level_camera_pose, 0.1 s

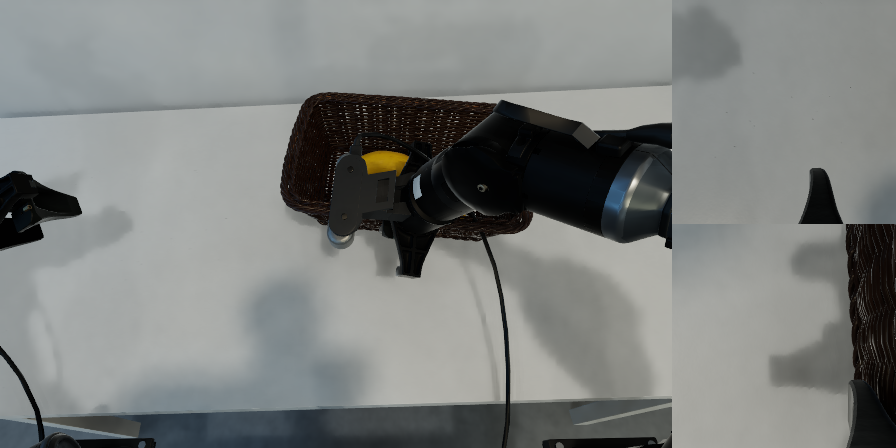R 47 432 263, -25 91 33, 14 -30 94, 14. L -330 368 239, 27 82 51, 88 -42 22, 55. Camera 569, -4 86 52, 100 4 0
R512608316475591533514470594014 L417592310527582551588458522055

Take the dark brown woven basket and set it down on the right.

R531611316479592534526471592000 L418592310527582551588457522055
